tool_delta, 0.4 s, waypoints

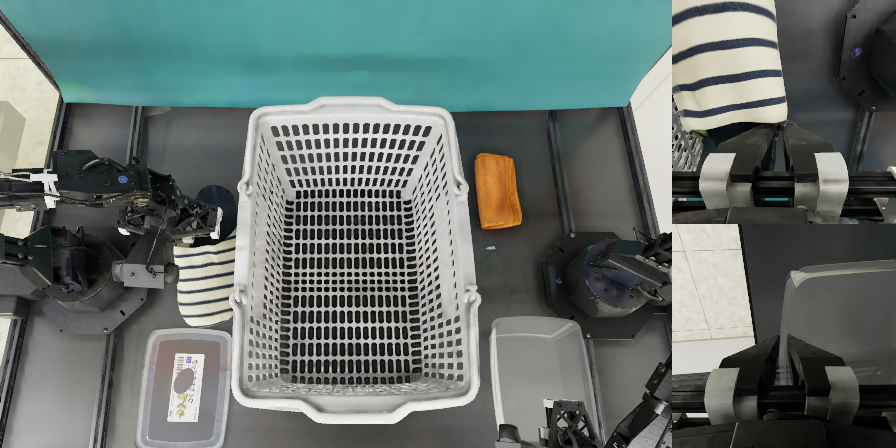R 327 858 -42, 0 99 11, 1 -11 99, 1. L -256 820 288, -1 100 0, -100 -1 6, 2. Camera 953, 0 94 35, 100 0 0

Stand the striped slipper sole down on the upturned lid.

R496500534498499499499 L507494492501499502498
